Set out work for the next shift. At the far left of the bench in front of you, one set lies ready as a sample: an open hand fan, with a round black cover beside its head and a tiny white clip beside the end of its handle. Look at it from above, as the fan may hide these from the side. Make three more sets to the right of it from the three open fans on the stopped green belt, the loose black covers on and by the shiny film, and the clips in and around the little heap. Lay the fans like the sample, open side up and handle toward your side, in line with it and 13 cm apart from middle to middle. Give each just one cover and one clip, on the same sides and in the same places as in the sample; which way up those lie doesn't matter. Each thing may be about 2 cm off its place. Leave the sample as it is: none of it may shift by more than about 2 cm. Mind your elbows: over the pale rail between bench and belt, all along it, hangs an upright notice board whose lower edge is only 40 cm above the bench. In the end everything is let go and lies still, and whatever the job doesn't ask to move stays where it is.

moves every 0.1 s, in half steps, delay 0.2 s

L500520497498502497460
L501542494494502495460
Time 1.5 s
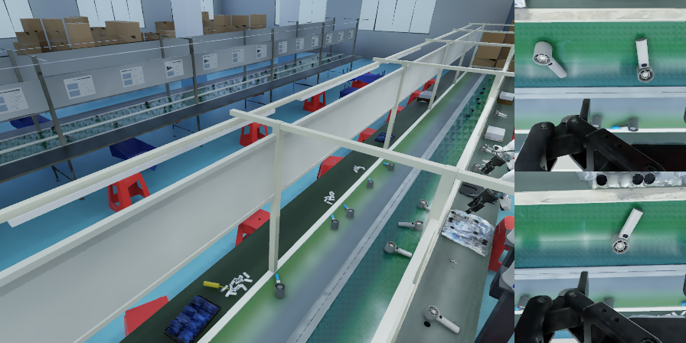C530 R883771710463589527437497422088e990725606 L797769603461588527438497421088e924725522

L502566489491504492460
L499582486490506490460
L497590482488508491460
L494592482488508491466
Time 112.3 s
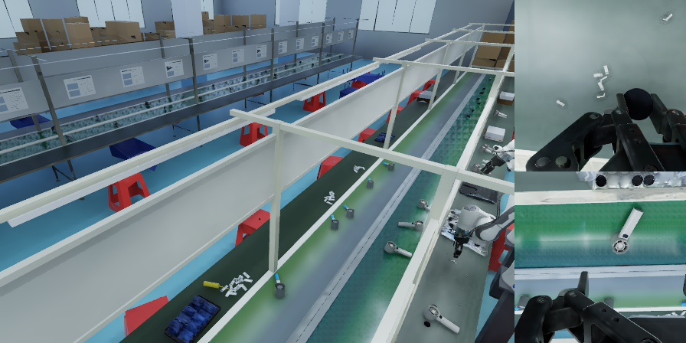C530 R883771710463589527437497422088e990725606 L802849593504600497447499415028e869698556

L411522422499502508490
L411522422499502506490
L412524421499500506490
L411524420498500507490
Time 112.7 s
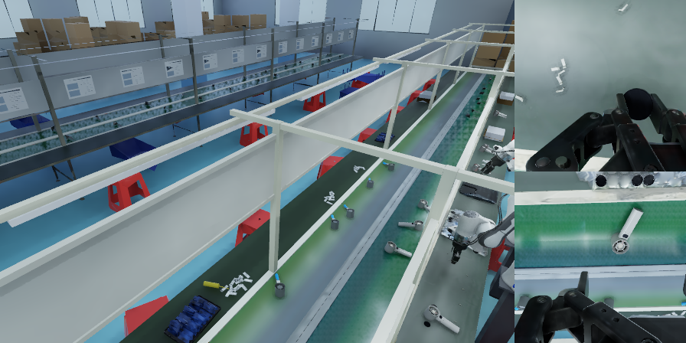C530 R883771710463589527437497422088e990725606 L793850582503600499446500416028e865699557

L410524418498500507490
L410524415498500507490
L410524412498502507490
L409524411495502506490
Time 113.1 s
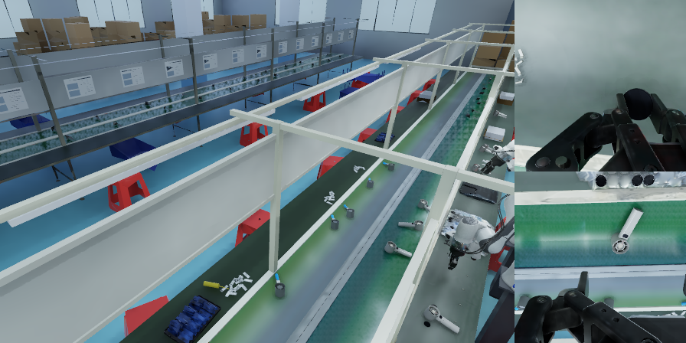C530 R883771710463589527437497422088e990725606 L784851572502600502447502416028e859700559

L410526408495502506490
L411526407492500506490
L411526407494500505490
L416526410494500505490
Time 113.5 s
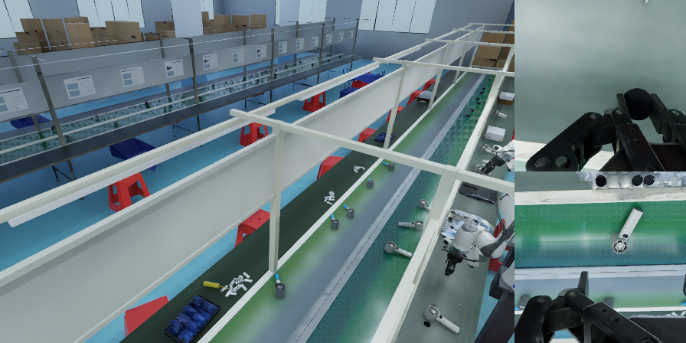C530 R883771710463589527437497422088e990725606 L774852562500600504446503416028e852702562

L423526418494502502490
L436526433
L450534448
L460540460496500498490
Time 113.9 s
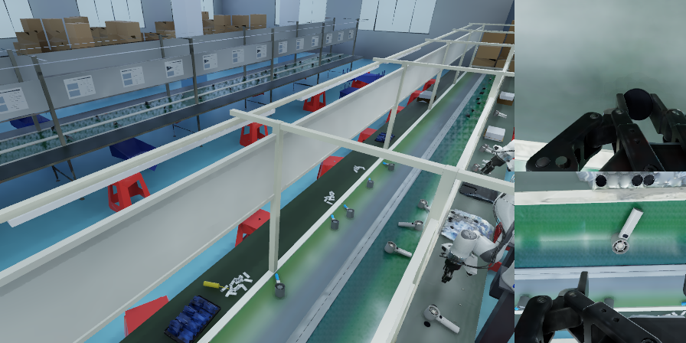C530 R883771710463589527437497422088e990725606 L764854551496600504446502416028e845705564

L467544467
L471542469
L474538469
L478530474
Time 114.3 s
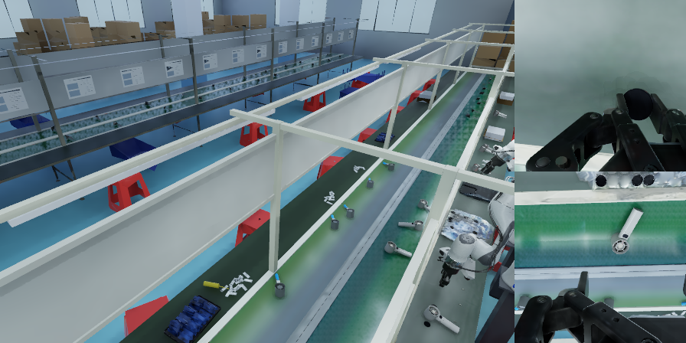C530 R883771710463589527437497422088e990725606 L760856547496600505446502416028e839707565

L480530477
L484530479
L485532481
L487534480
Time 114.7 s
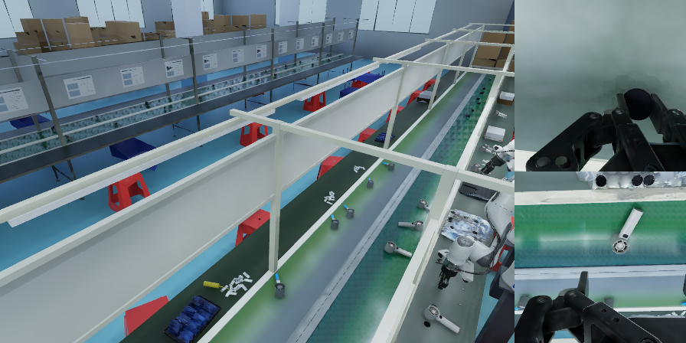C530 R883771710463589527437497422088e990725606 L758860546497600505446502416028e835709566

L486530478494500502490
L483524478494500502490
L483520478492500503490
L483516478492500503490
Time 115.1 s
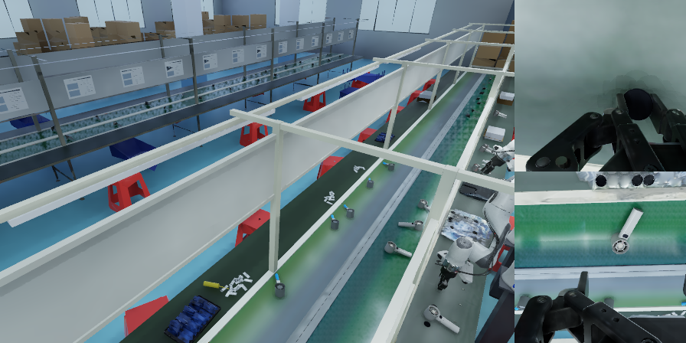C530 R883771710463589527437497422088e990725606 L759862546498600506446504416028e834710566

L483516478492500503490
L485516477492500503490
L487516480494500502490
L492512486
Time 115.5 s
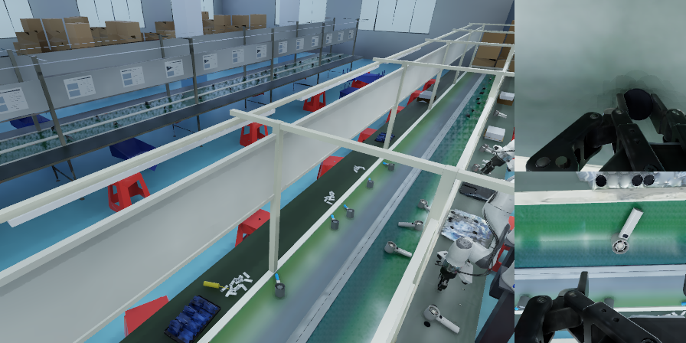C530 R883771710463589527437497422088e990725606 L758862546497600505446503416028e833711566

L495506494
hold
hold
L500496503
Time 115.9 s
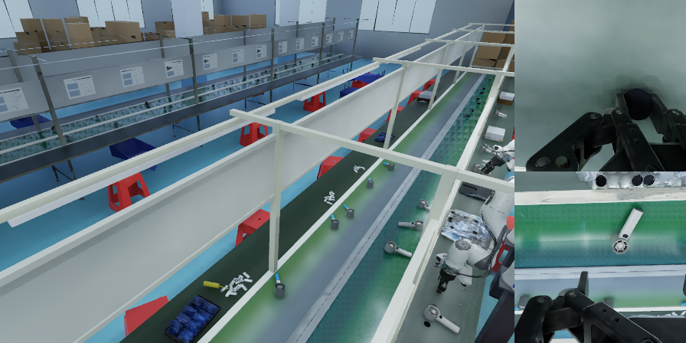C530 R883771710463589527437497422088e990725606 L757864543497600503446500416028e831713567

L501496502
L501496502
L502496503
L502496503
L502496503
L502496503
L502496503
L502496503
L502496503
L504498502
L504498502
L506500501
L506500501
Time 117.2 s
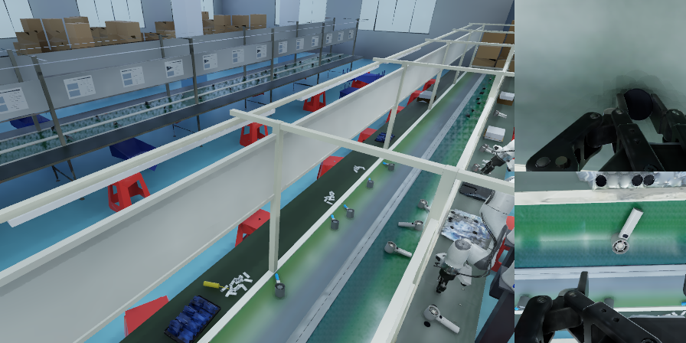C530 R883771710463589527437497422088e990725606 L756864543496600502446500416028e831713567

L506500501499500498515
L506500501499500498515
L503498500499500498515
L503498500500500500506
L504476502
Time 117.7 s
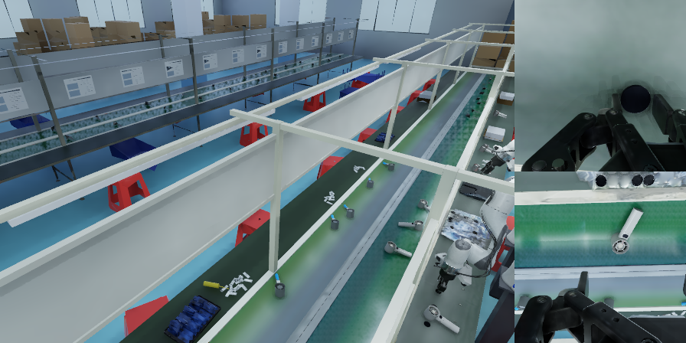C530 R883771710463589527437497422088e990725606 L756864543496600503446500416039e831712566

L506456505
L527452525499504498500
L547456545498508497500
L565468561498510497500
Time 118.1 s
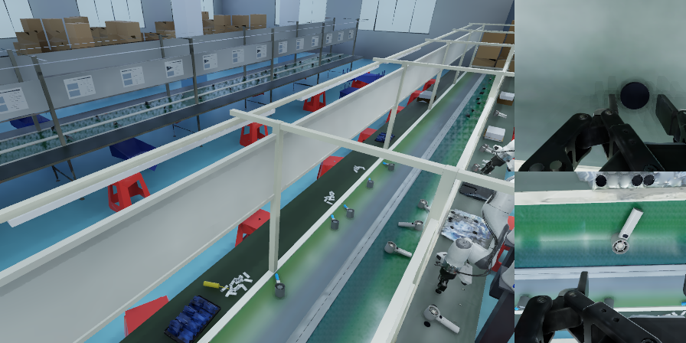C530 R883771710463589527437497422088e990725606 L756862544496600502445499416043e833711566

L573476570498510497500
L573482570498512497500
L571482567497512500500
L566482563496512501500
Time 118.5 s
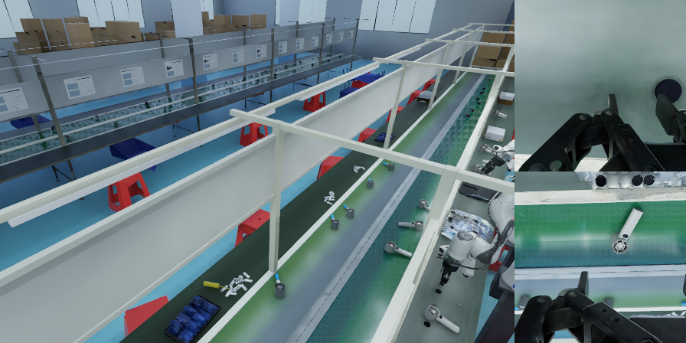C530 R883771710463589527437497422088e990725606 L765857553498600502441500420043e842706566

L565482561497510502500
L563482563497510502500
L561482564498510504500
L560482565498510504500
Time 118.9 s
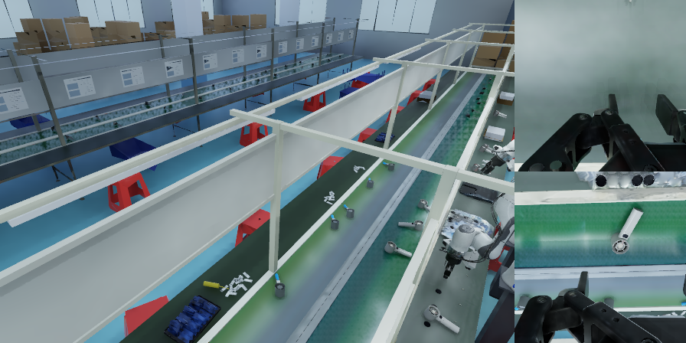C530 R883771710463589527437497422088e990725606 L776856564501600500435501424043e850703564

L558482566498512504500
L558482569498512504500
L559482571498512504500
L559482571498510504500
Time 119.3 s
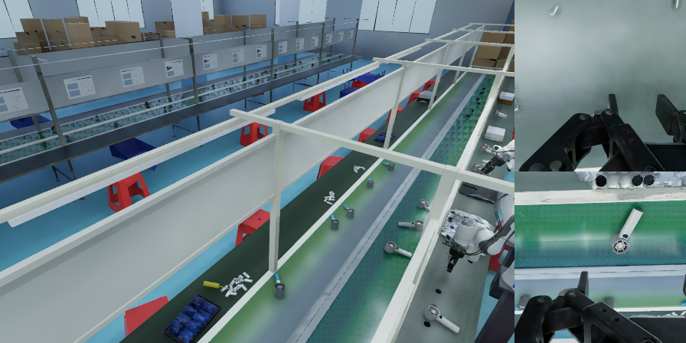C530 R883771710463589527437497422088e990725606 L786854574501600499430500429043e858700561

L559482571500510503500
L561482569498510501500
L561482569498512501500
L563482570497512500500
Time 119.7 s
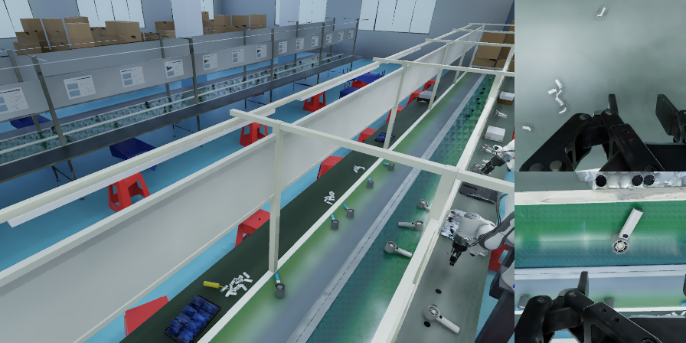C530 R883771710463589527437497422088e990725606 L795852585501600498425499434043e864699559

L563482570496512498500
L562482568496512498500
L562482568496510498500
L562482568496510498500
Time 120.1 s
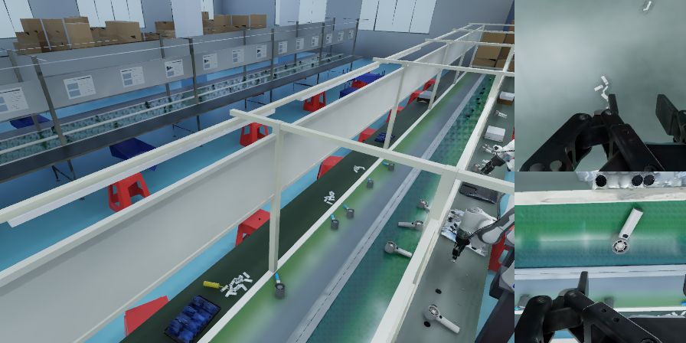C530 R883771710463589527437497422088e990725606 L805851595501600497421499439043e869698557

L563482570496510498500
L565484571496510498500
L566484573498510497500
L566484573498510497500
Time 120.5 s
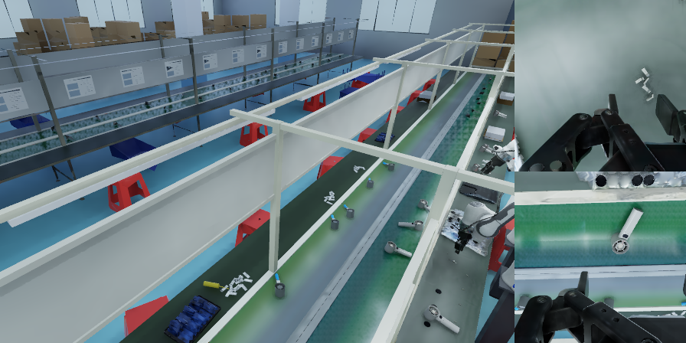C530 R883771710463589527437497422088e990725606 L815849605501600496416498445043e873698557

L566484573496510495500
L565484576496510495500
L564482577496508495500
L562482581496508495500
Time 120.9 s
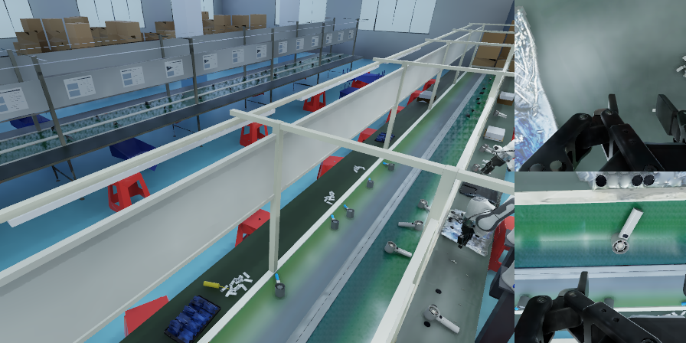C530 R883771710463589527437497422088e990725606 L825848615501600495413498452043e875698557

L562482584496510495500
L563482585496510495500
L563486585496510495500
L564490587498510497500
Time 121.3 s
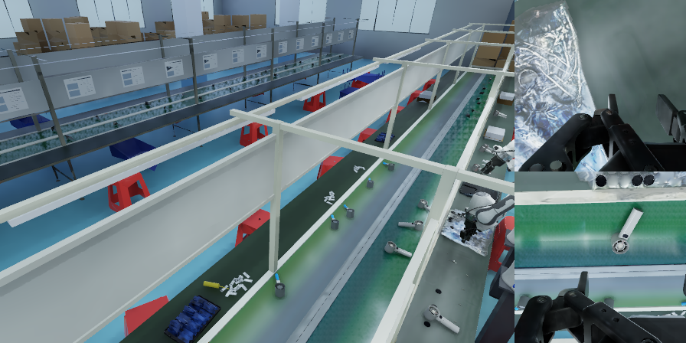C530 R883771710463589527437497422088e990725606 L834846624502600494410499457043e877698557

L564494587498510497500
L565498589498510497500
L566502590498510497500
L568504589498510497500
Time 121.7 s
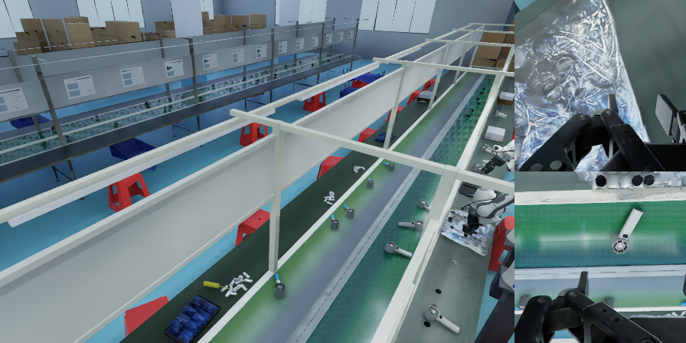C530 R883771710463589527437497422088e990725606 L845843636501600495407499464043e877698560

L569506591500508497500
L570506592500508497500
L572508594502510499500
L571510597504510499500
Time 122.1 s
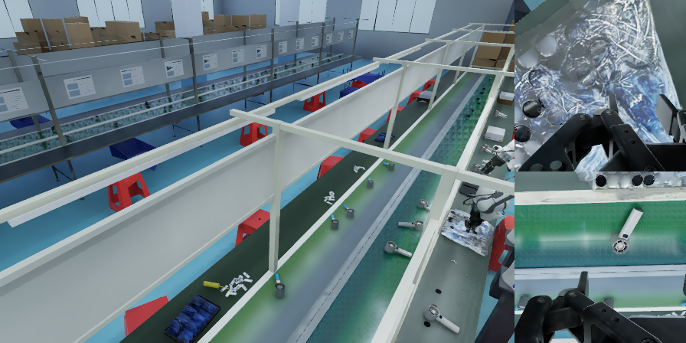C530 R883771710463589527437497422088e990725606 L854842646500600496404498471043e877698565

L571510597504510499500
L570514598506510501500
L568518599506510501500
L566528600504510502500
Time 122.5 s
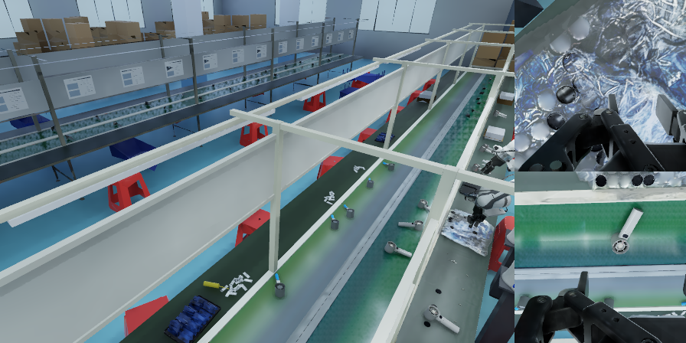C530 R883771710463589527437497422088e990725606 L865842656499600498403499477043e877699570

L566536600504510502500
L563550595504510502500
L557558588503510500500
L546556573502506499500
